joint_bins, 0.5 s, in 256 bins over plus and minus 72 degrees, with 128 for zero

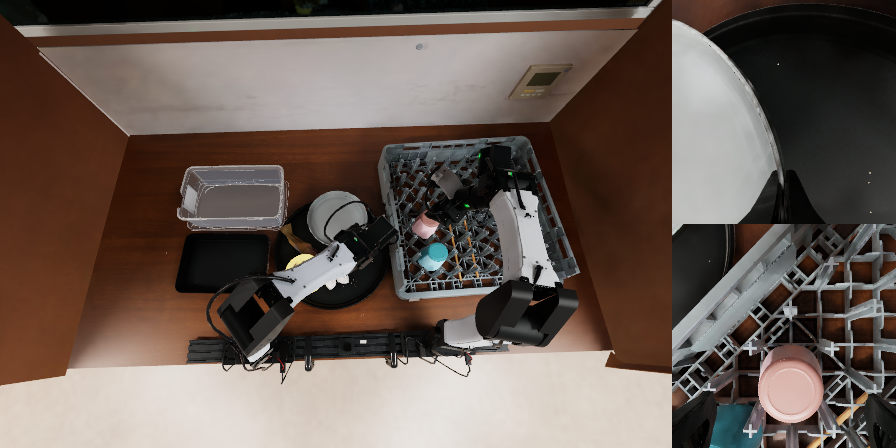R joints -12 95 84 -66 -23 -54, 353 -256 180, 28 34 -90, 72 -69 -4, 78. L joints -52 105 72 -35 -22 7, 298 -40 81, 48 -5 -88, -74 -56 -37, 4. Camera 35 25 895, 36 0 -93, -4 -100 -1

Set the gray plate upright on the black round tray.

128 128 122 135 128 128 210 128 128 128 129 128 128 0
